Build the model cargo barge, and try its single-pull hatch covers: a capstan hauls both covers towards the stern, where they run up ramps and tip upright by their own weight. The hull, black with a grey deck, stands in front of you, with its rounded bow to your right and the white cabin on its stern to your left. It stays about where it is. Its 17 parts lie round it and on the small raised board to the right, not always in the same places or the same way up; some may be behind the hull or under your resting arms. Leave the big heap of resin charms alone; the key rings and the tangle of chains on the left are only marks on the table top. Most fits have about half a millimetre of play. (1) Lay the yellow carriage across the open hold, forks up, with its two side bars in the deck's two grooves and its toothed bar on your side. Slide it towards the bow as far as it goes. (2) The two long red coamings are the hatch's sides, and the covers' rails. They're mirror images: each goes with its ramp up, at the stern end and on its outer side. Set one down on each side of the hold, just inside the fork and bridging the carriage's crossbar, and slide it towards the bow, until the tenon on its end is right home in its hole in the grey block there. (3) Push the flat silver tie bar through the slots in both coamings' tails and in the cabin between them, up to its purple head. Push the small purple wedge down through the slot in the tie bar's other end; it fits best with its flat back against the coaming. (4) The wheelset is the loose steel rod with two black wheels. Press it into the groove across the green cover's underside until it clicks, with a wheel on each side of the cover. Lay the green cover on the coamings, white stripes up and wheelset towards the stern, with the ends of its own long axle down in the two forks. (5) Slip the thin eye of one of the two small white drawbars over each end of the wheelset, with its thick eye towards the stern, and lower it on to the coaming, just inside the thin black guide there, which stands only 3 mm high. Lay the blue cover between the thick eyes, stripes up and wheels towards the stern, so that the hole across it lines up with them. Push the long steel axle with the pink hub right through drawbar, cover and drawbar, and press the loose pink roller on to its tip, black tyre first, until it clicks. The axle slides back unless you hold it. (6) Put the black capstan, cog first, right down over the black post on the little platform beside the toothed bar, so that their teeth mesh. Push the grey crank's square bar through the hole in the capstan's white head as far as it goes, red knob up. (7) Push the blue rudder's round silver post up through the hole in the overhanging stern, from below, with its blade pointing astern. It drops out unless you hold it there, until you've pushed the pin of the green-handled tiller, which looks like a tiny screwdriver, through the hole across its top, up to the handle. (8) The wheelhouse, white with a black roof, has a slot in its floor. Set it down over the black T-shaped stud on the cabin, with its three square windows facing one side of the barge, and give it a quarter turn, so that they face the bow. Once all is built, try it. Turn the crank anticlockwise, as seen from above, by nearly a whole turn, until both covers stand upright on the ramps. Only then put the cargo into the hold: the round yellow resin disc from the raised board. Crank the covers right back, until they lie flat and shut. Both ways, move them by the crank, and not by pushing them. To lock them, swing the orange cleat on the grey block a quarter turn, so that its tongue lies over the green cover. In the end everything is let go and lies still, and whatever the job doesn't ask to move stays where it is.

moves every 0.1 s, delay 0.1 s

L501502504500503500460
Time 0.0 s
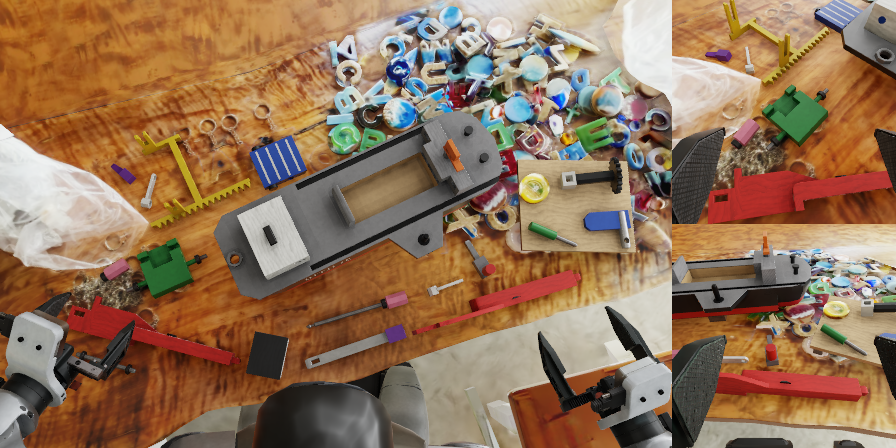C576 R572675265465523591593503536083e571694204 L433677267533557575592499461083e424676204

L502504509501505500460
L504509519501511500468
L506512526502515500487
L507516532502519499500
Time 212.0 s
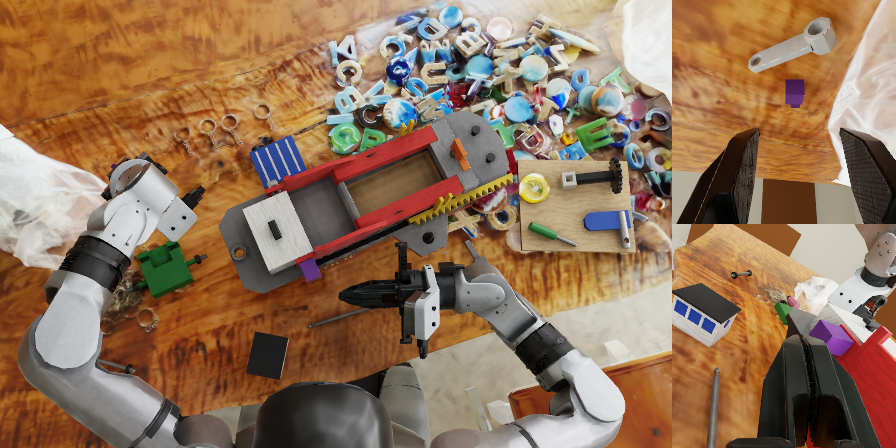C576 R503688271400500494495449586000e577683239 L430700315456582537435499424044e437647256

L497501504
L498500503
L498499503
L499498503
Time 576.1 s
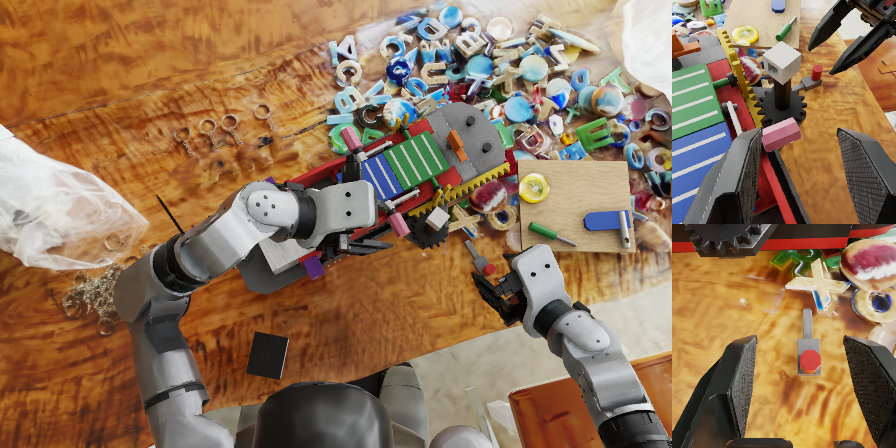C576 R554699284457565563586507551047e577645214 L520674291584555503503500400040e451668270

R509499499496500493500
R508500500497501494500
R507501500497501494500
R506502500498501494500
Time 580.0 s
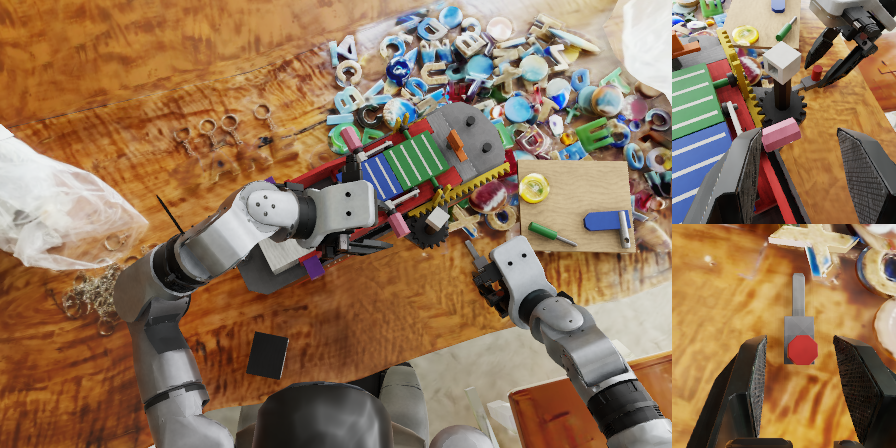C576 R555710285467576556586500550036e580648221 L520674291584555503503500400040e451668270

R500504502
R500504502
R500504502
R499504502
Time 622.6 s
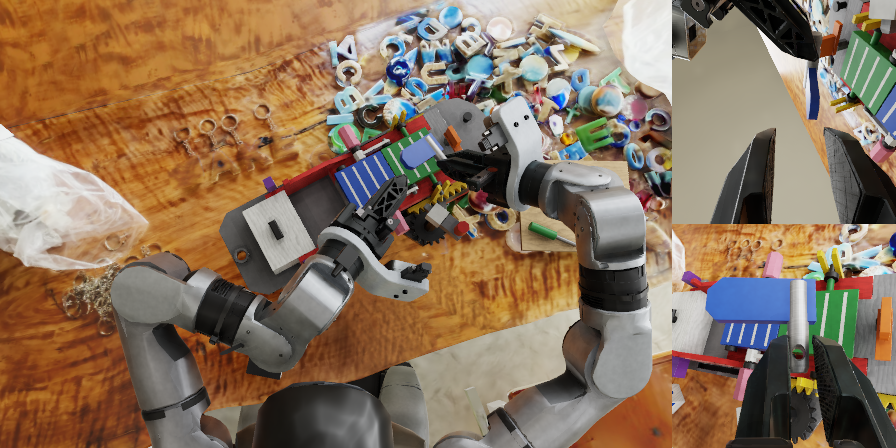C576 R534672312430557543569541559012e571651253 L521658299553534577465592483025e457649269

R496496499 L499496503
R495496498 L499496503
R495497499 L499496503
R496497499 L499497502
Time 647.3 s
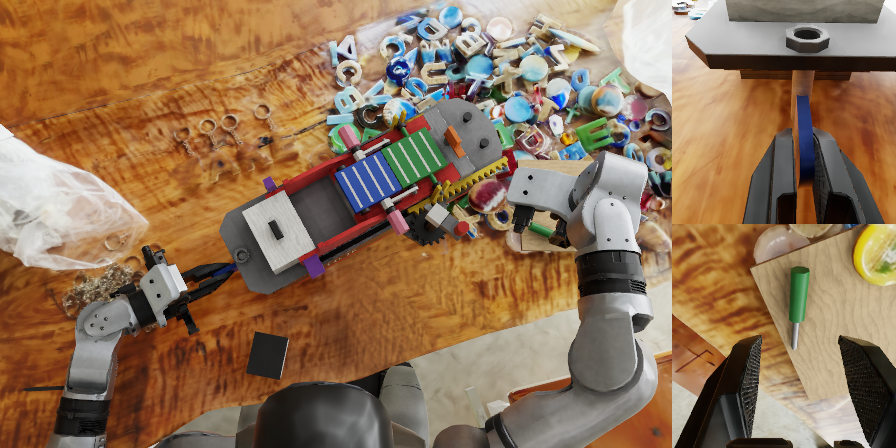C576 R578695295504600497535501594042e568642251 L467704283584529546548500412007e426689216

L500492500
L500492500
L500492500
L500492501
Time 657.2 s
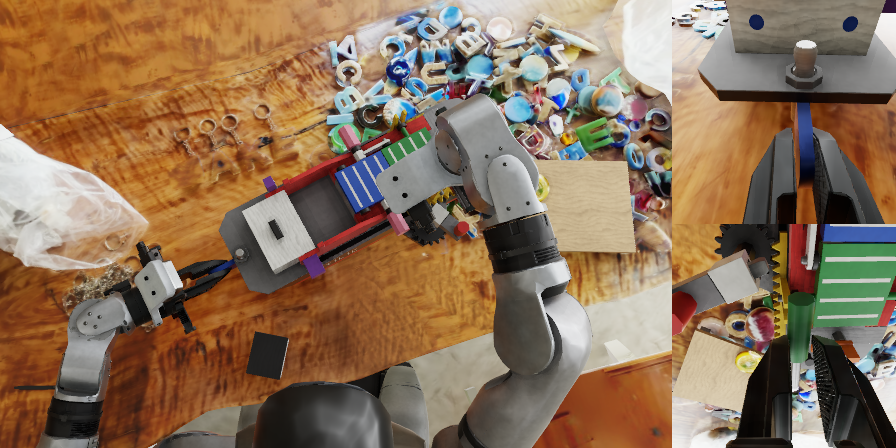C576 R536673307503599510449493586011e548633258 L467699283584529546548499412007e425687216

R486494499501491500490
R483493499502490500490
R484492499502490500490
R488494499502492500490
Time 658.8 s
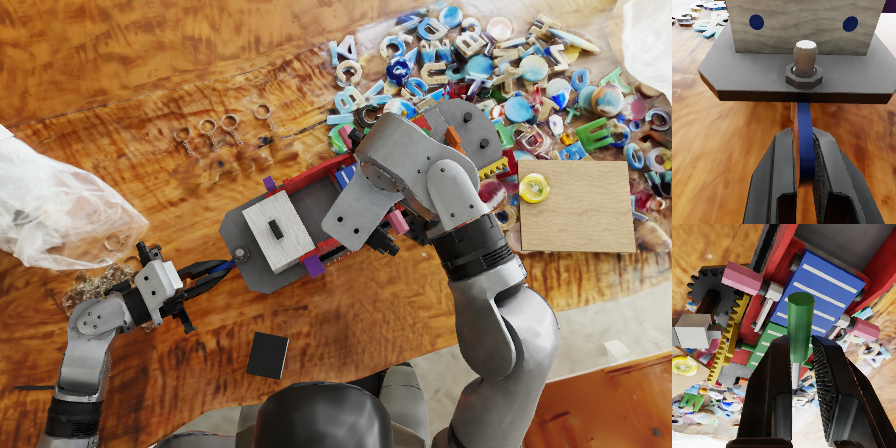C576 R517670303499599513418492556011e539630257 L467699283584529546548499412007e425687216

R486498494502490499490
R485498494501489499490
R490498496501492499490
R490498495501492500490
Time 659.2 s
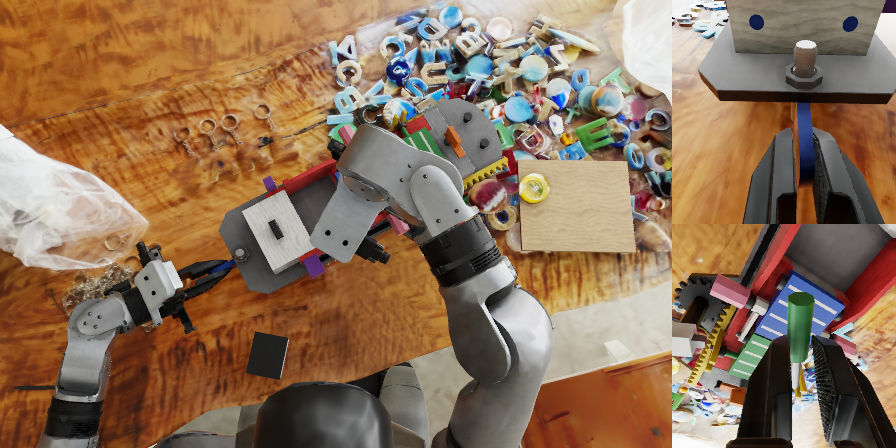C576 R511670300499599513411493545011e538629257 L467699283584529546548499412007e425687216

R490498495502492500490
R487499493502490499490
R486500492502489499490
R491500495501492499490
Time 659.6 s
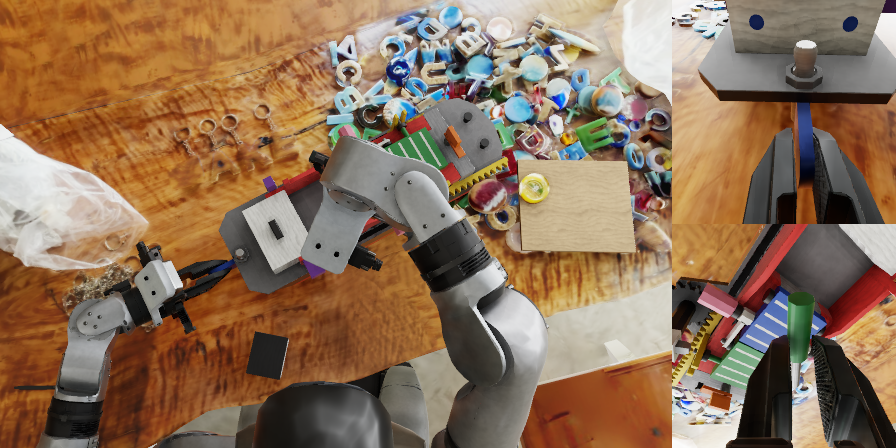C576 R507670298498599514407493536011e536629256 L467699283584529546548499412007e425687216

R491500495501492499490e493495495
R490500494501492499490e492495494
R489501493501491500490
R490502492501491500490
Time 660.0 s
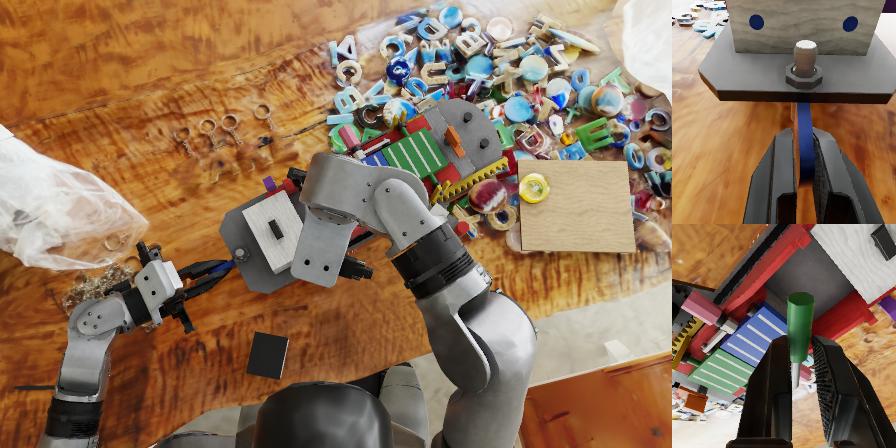C576 R503670296497599515404493525011e534628255 L467699283584529546548499412007e425687216

R493502494501493500490
R494502494501493499490
R492502493501492499490
R490503491501490499490
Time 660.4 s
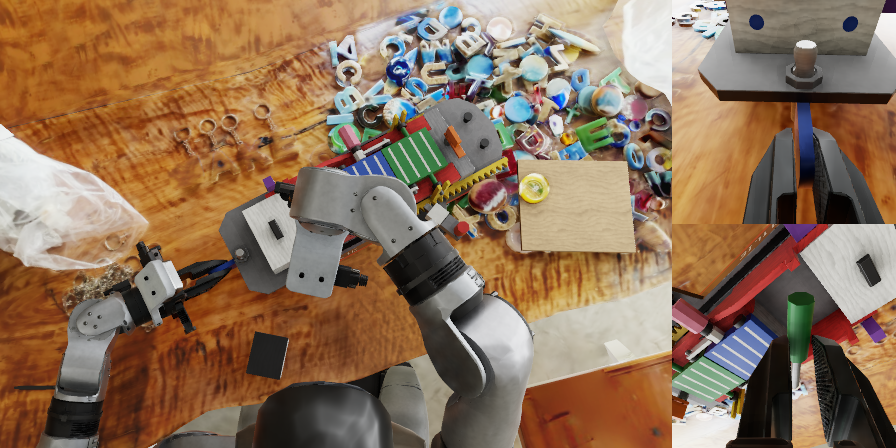C576 R499672293496599515401494516011e532627254 L467699283584529546548499412007e425687216

R489503491501489499490
R493502494501493499490
R493502494501493499490
R493503493501492500490
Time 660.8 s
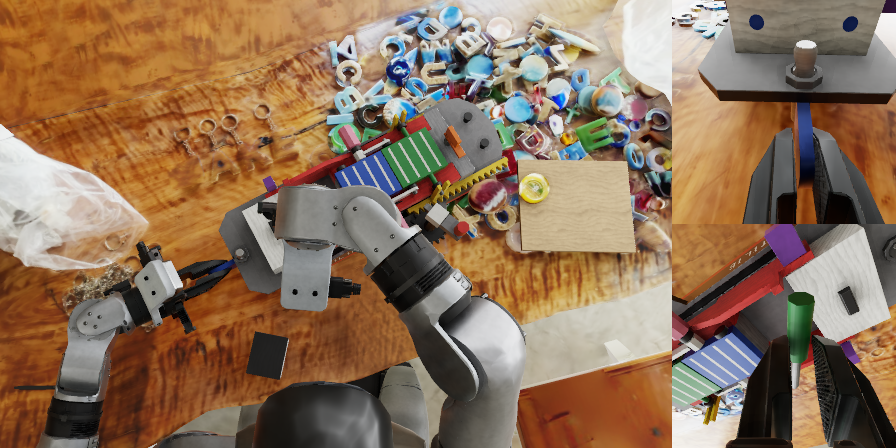C576 R496673290496599515400495505011e531627254 L467699283584529546548499412007e425687216

R491504490501490499490
R491505490502489499490
R494503493501493499490
R495504493501493499490
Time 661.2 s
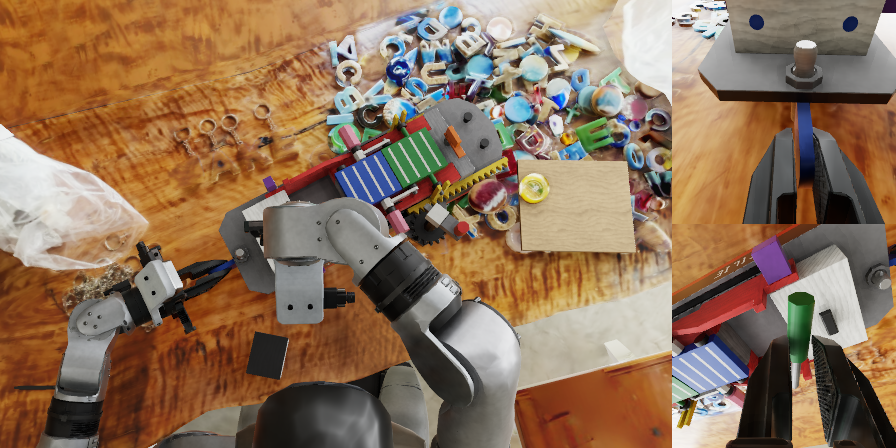C576 R492675286495599515400496492011e529626253 L467699283584529546548499412007e425687216

R493505492501492500490
R492506490501490499490
R492507490501490499490
R495504493501493499490
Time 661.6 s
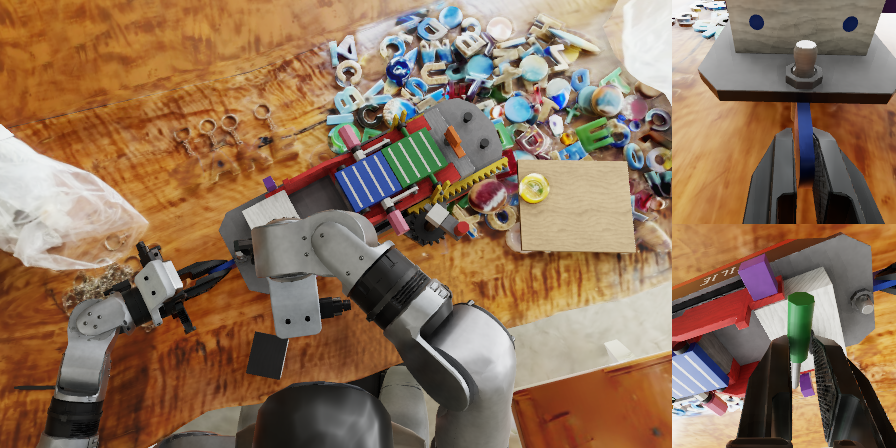C576 R489677283494599515402497482011e528625252 L467699283584529546548499412007e425687216

R496505493501493499490
R495506492501492499490
R494509490501490499490
R494509490501490499490
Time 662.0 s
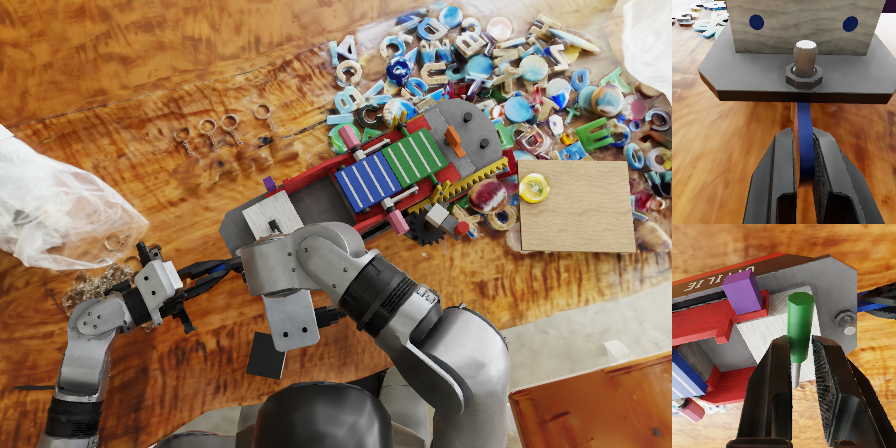C576 R486680280493599515404498472011e527625251 L467699283584529546548499412007e425687216

R495507492501492499490
R496507493501493499490
R496509494501494499490
R496510494501494499490
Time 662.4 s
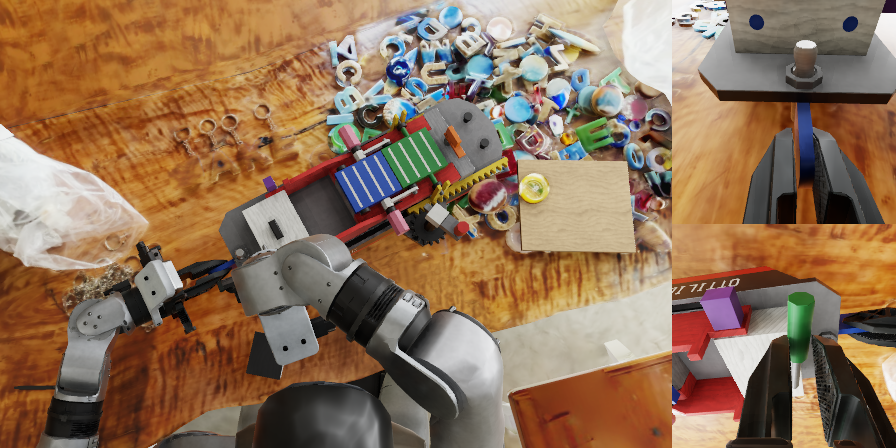C576 R484683276493599514408499462011e525625251 L467699283584529546548499412007e425687216

R497509495501494499490e501503504
R497508496501495500490e502503505
R497507496500495500490
R499504499
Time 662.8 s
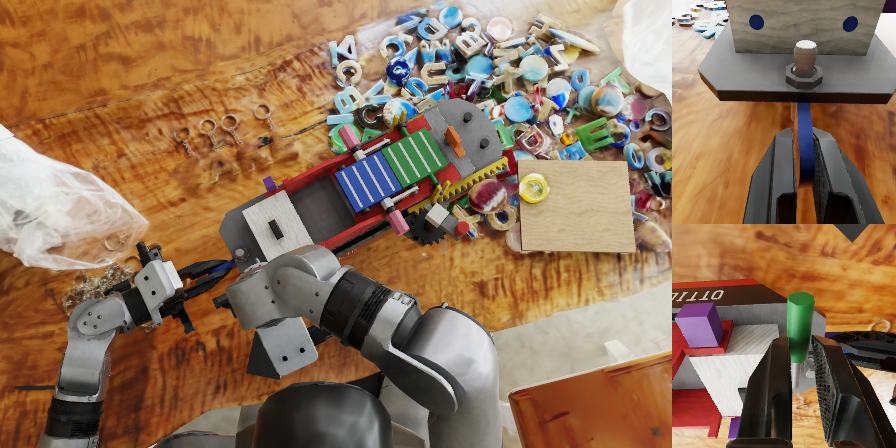C576 R482686274493599515411500455011e525626251 L467699283584529546548499412007e425687216

R499505500
R500506501500499500490
R499508501
R499507501500499500490
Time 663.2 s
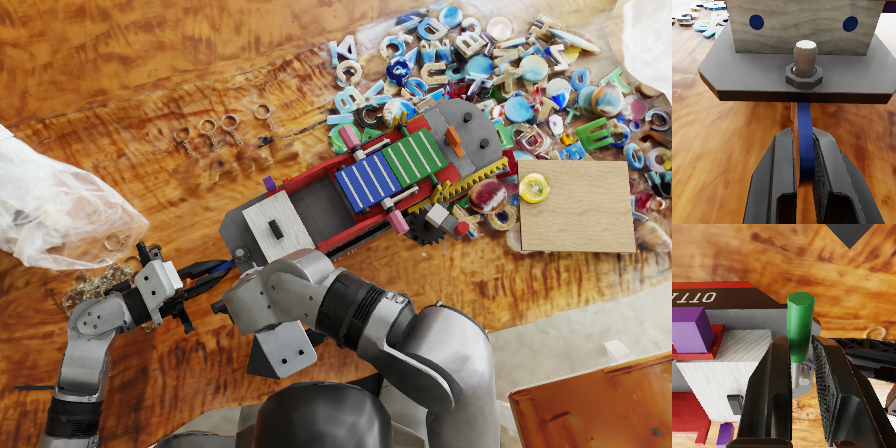C576 R481688273493599514412500452011e524627252 L467699283584529546548499412007e425687216

R499507501
R500505502500499500490
R500505502
R500505502
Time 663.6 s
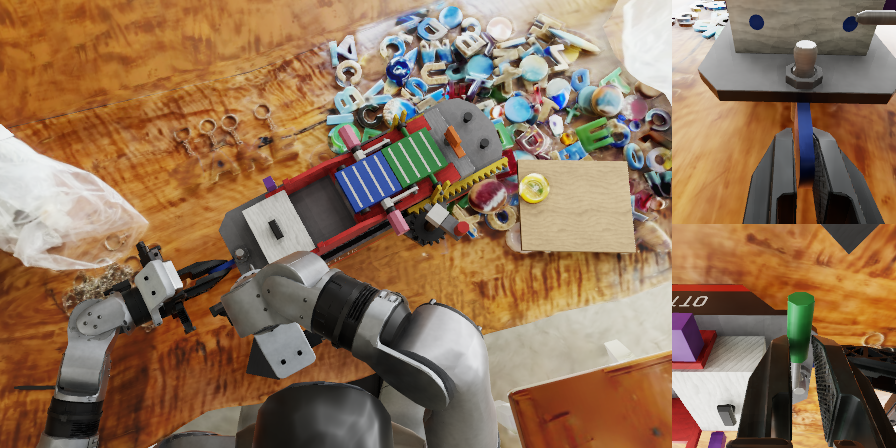C576 R481690273493599514413501451011e523627252 L467699283584529546548499412007e425687216

R499505502500500500490
R500504502
R500504502
R500503504
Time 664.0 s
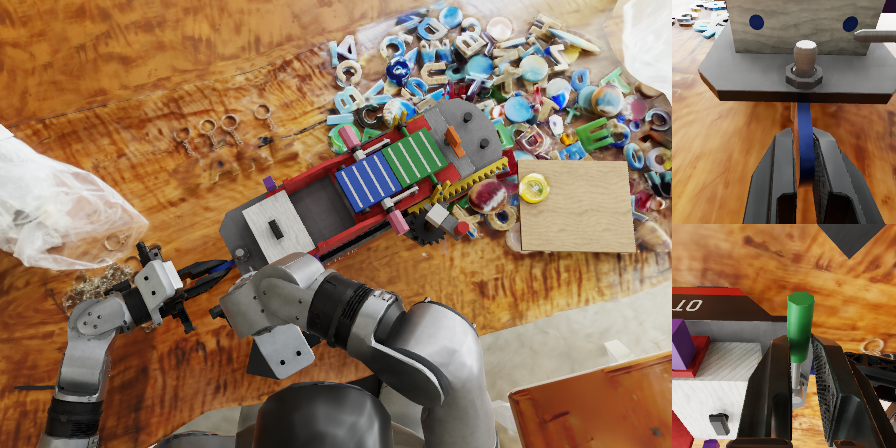C576 R480691272493599514413501450011e522628253 L467699283584529546548499412007e425687216

R500504504
R500504504
R499504505
R499503505
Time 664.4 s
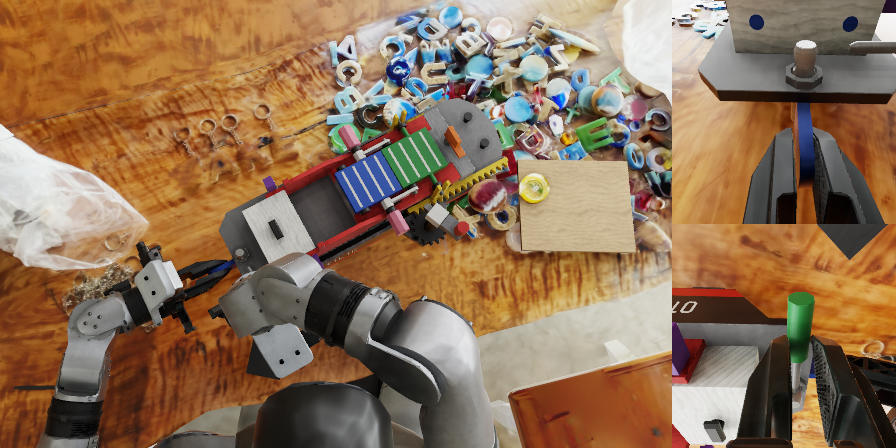C576 R480693272493599513414501450011e522629253 L467699283584529546548499412007e425687216

R500502505
R501501505
R501501504
R501500504
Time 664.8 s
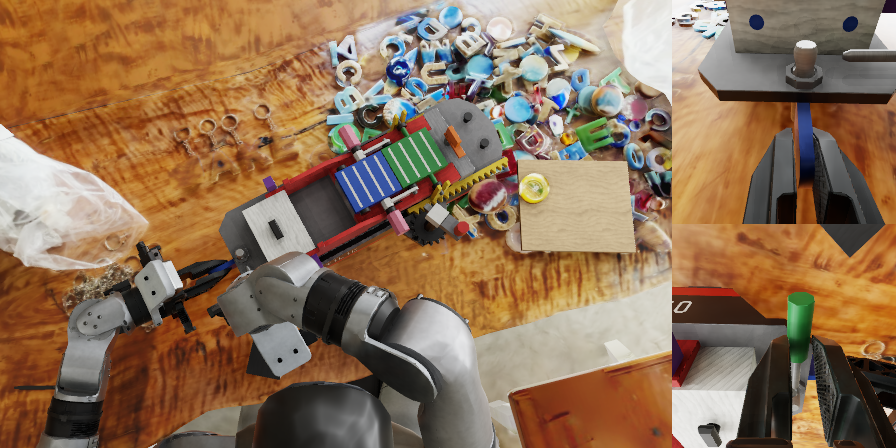C576 R479693273493599514414501450011e521629253 L467699283584529546548499412007e425687216

R502500504
R502500504
R502500503
R502500503
R502500503
R502500503
R502500503
R502500503
R502500502
R501500502
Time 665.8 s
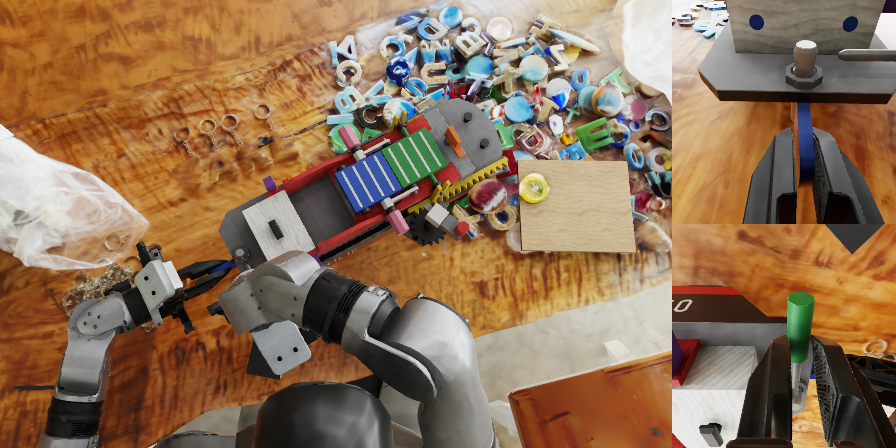C576 R479694273493599514413501450011e521629254 L467699283584529546548499412007e425687216

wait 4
R499500502
R498501502501500500490
R498502502
R498503502
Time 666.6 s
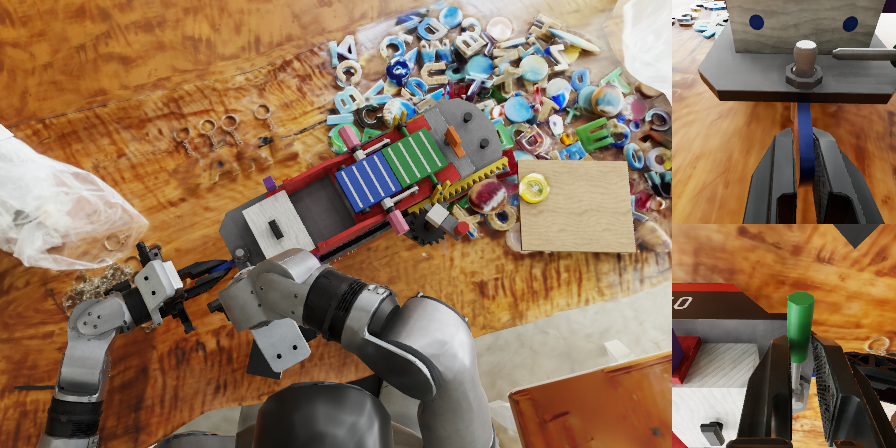C576 R479694274493599514413501451011e521630254 L467699283584529546548499412007e425687216

R497503502501501501490
R496502502
R497501502
R498501502
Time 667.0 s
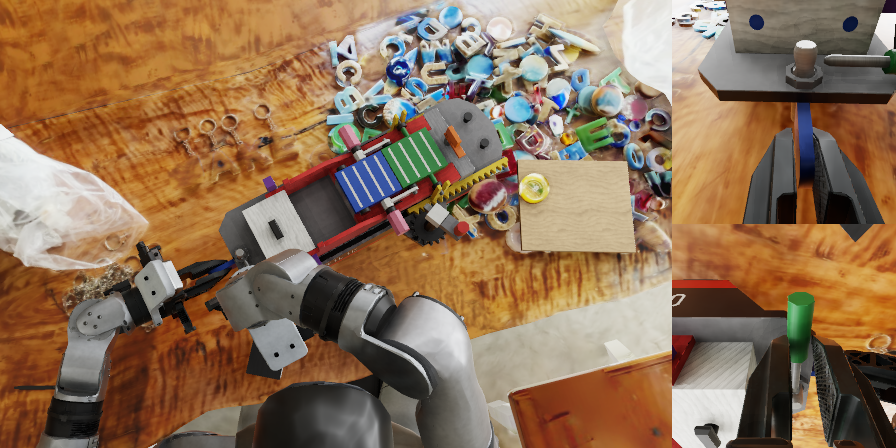C576 R478695275492599515413500451011e520630254 L467699283584529546548499412007e425687216

R499500502
hold
hold
hold
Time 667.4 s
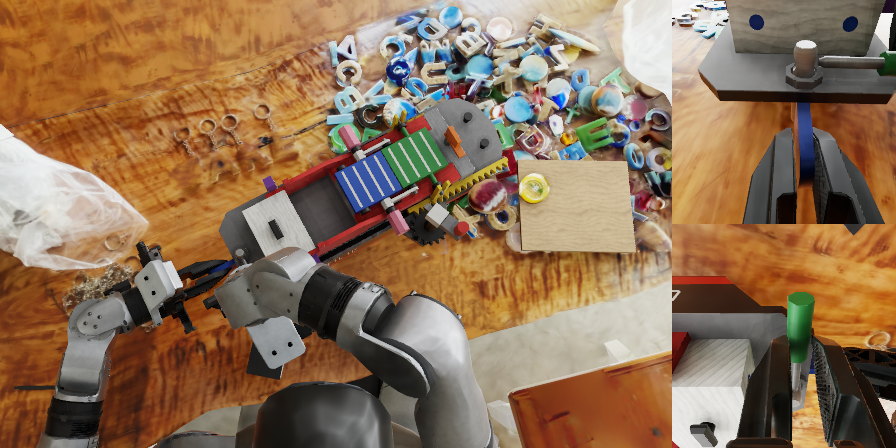C576 R477694275491598515413500451011e520631254 L467699283584529546548499412007e425687216

hold
R501502500
R501502501
R500502502
R499501503
R498500504
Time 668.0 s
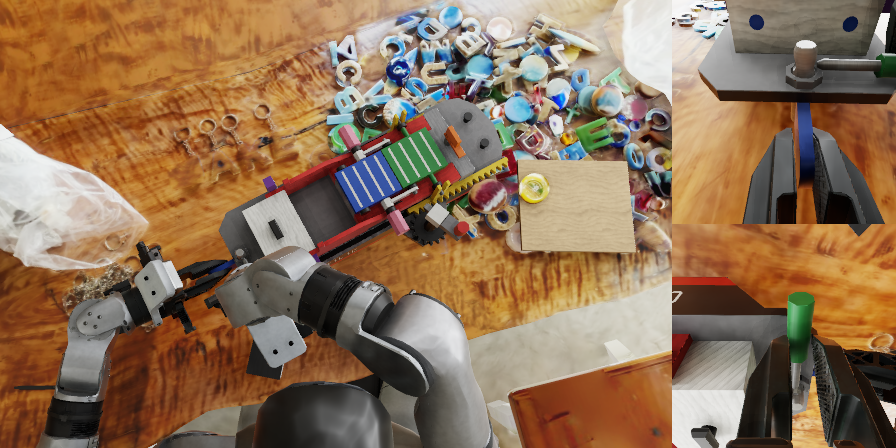C576 R477695276492599515413500451011e520631255 L467699283584529546548499412007e425687216

R498500504
R498499504
R498500504
R498500503
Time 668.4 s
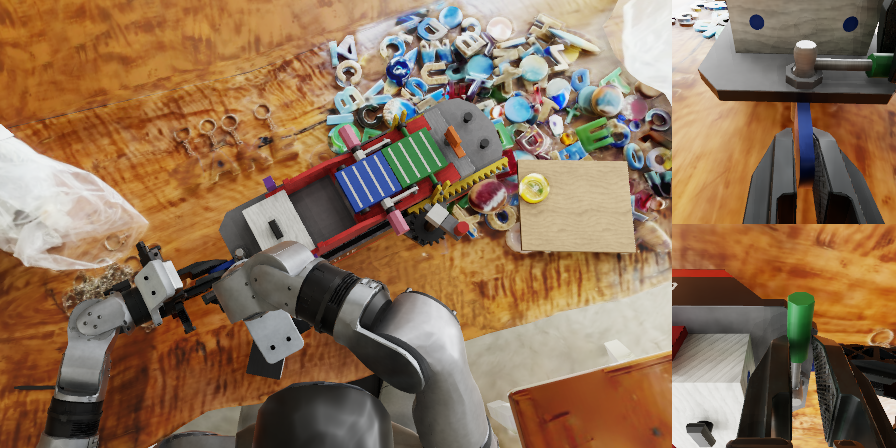C576 R477695277491598515413500451011e519632255 L467699283584529546548499412007e425687216

hold
hold
hold
hold
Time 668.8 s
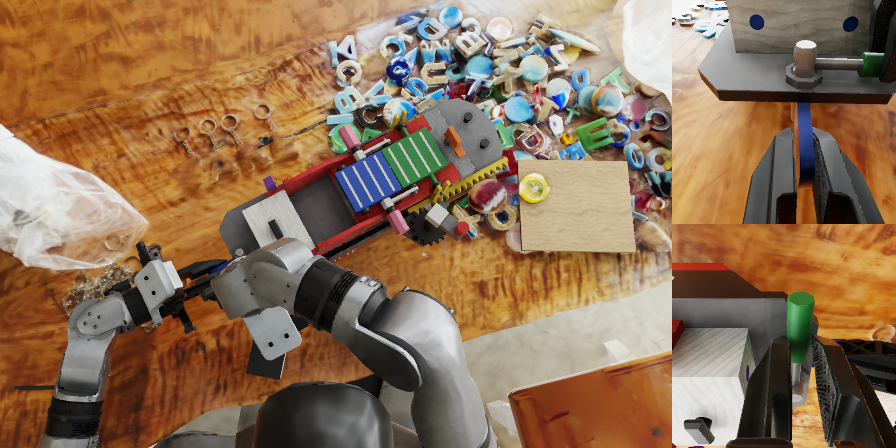C576 R476695278491598515413500452011e519633256 L467699283584529546548499412007e425687216

R499500501
R498500503
R498500504
R498500504
R498500504
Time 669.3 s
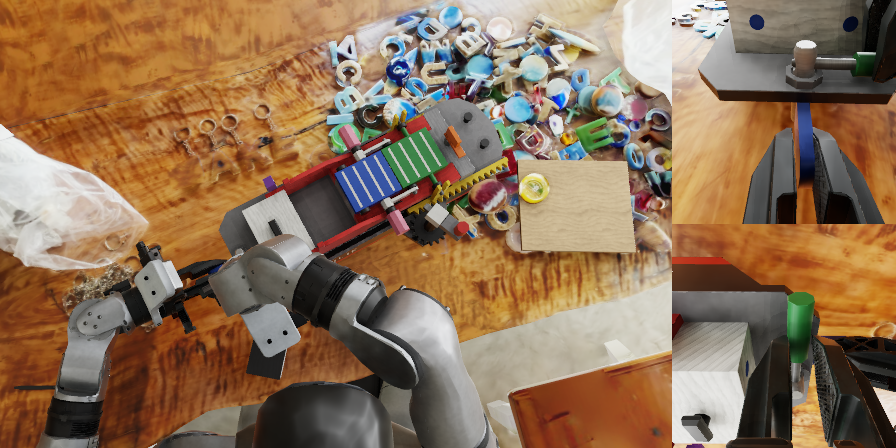C576 R476695279492598515413500451011e518634256 L467699283584529546548499412007e425687216

R498500504
R498500503
R498500503
R498500504
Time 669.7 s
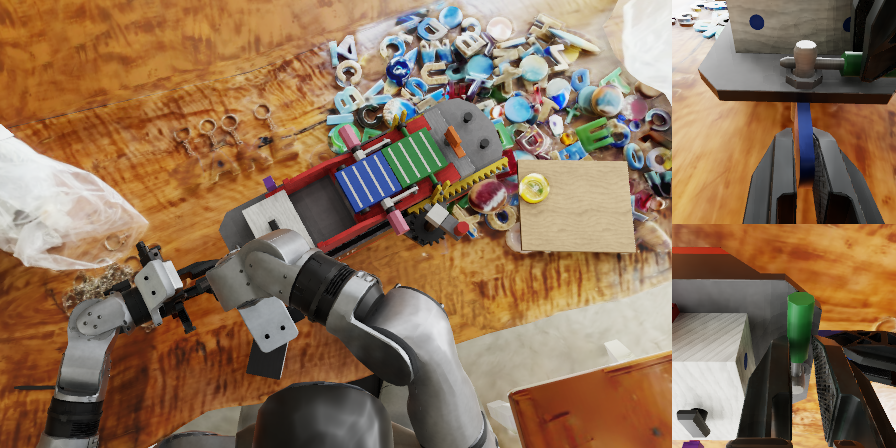C576 R475695280492598516413500451011e517635257 L467699283584529546548499412007e425687216

R498500504
R499500503
R499500502
R499500503
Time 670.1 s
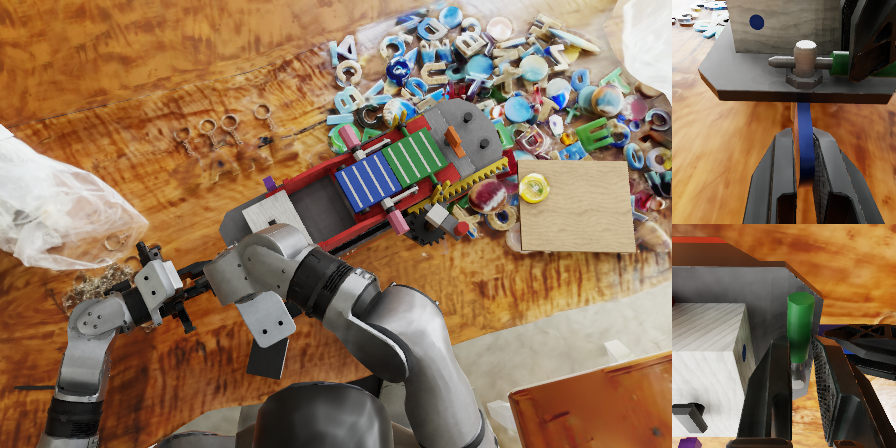C576 R474695281491598515413500451011e516636257 L467699283584529546548499412007e425687216

R498500503
R498500504
R499500502
hold
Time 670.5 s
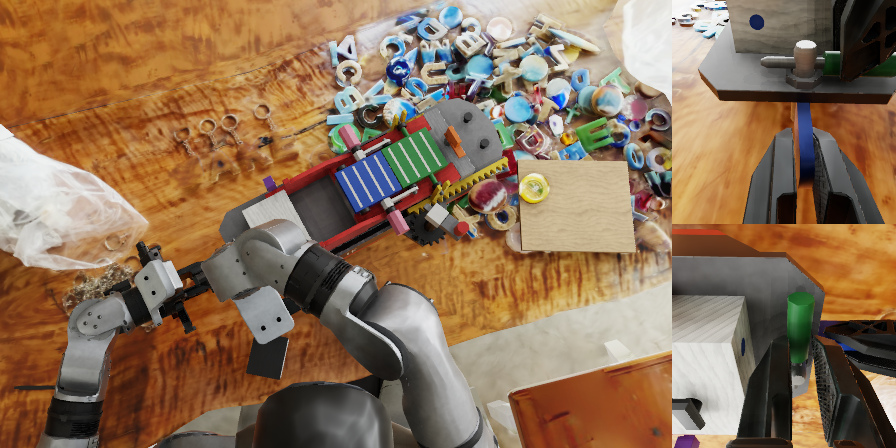C576 R474695282492599515413500450011e516638258 L467699284584529546548500412007e425687216

hold
hold
R499500502
R498500502
R499500502
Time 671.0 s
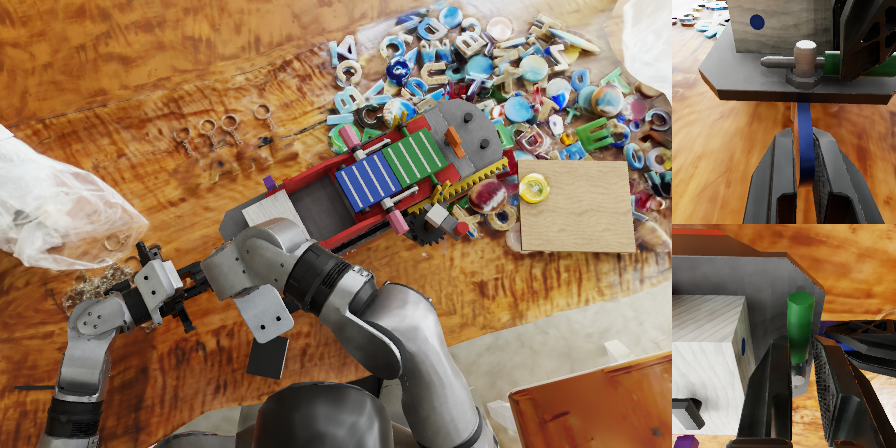C576 R474695283492599515413500451011e515638258 L466699284584529547549500413007e425687216

R499499501
hold
hold
R499500500501501500514
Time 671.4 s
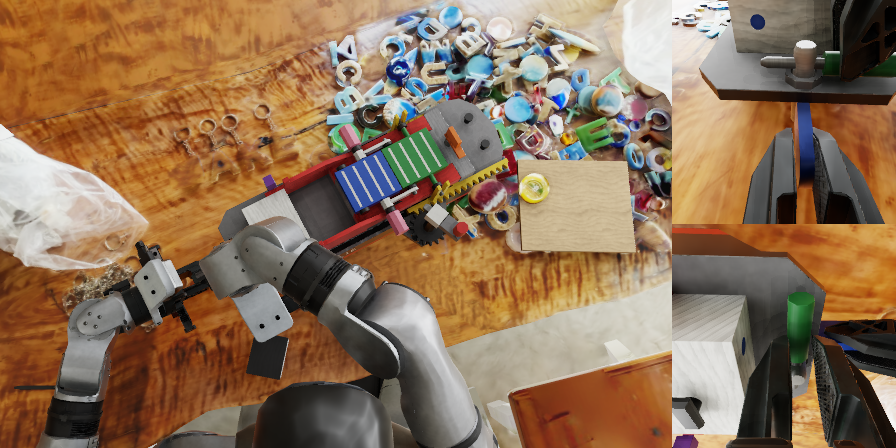C576 R474695283492599515413501451011e515638258 L466699284583529547549500413007e425687216

R499500500501501500509
R500500500500500500506
hold
hold
